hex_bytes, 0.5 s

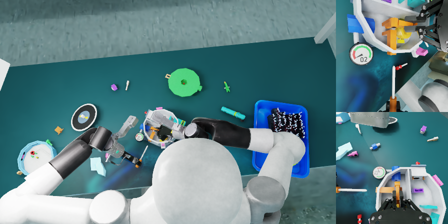R -62 1127 344, -64 71 29, 41 -1 91, 7. L -153 1147 195, 46 87 -20, 79 -50 -36, 15. Camera 1260, -1 93 36, 100 1 0

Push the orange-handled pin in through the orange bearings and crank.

800800800800800800FFF8AE7D1848800800800FFF
